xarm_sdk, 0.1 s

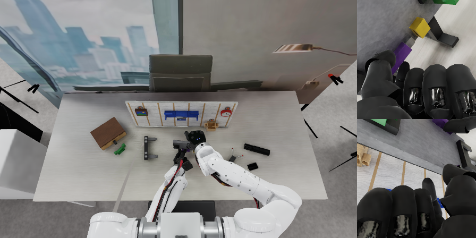R 429 -48 170, 8 49 -87, -99 13 -2, 21, tips -17 -132 191, -7 -159 190, -19 -118 105, -9 -115 98, 5 -116 88. L 414 -28 60, 95 -31 1, 1 -2 -100, 13, tips -12 145 196, -9 160 188, -13 122 113, 1 121 103, 13 122 90. Camera 22 -5 1233, 45 1 -89, -2 -100 -2
right.set_servo_cartesian([429.0, -48.0, 169.6, -178.8, 29.8, -97.0])
right.set_gripper_position(184)
right.move_thumb(-16.7, -132.4, 191.5)
right.move_index(-7.1, -158.6, 190.2)
right.move_middle(-19.1, -117.5, 104.6)
right.move_ring(-8.5, -115.4, 98.3)
right.move_little(4.7, -116.2, 88.0)
left.set_servo_cartesian([414.3, -28.0, 59.8, -89.2, -0.9, -108.4])
left.set_gripper_position(121)
left.move_thumb(-12.2, 144.5, 196.3)
left.move_index(-9.1, 160.4, 188.3)
left.move_middle(-12.9, 121.8, 113.2)
left.move_ring(1.3, 121.0, 102.8)
left.move_little(13.3, 122.0, 90.5)

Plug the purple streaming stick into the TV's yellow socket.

right.set_servo_cartesian([426.9, -48.0, 160.9, -179.0, 29.8, -97.0])
right.set_gripper_position(203)
right.move_thumb(-16.6, -132.3, 191.5)
right.move_index(-7.0, -158.4, 190.0)
left.set_servo_cartesian([414.3, -28.0, 59.8, -89.2, -1.0, -108.3])
left.set_gripper_position(0)
left.move_thumb(-12.5, 144.7, 196.3)
left.move_index(-9.3, 160.7, 188.5)
left.move_ring(1.2, 121.0, 102.6)
left.move_little(13.2, 122.0, 90.4)
